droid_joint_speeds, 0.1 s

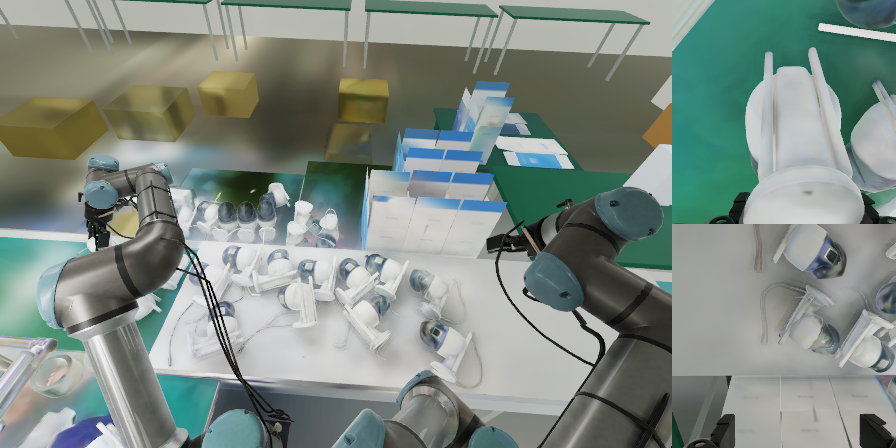R joints 45 -127 111 -96 -69 -41, 378 -319 544, 49 2 -87, -1 100 1, 87. L joints 123 -40 48 -89 -61 -107, 512 899 274, -37 33 -87, -67 -74 1, 72. Camera -103 70 1098, 69 3 -72, 6 -100 3

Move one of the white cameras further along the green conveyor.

[0.00, 0.00, 0.00, 0.00, 0.00, 0.00, 0.00, 0.10, 0.18, -0.24, -0.27, -0.09, 0.70, 0.63]
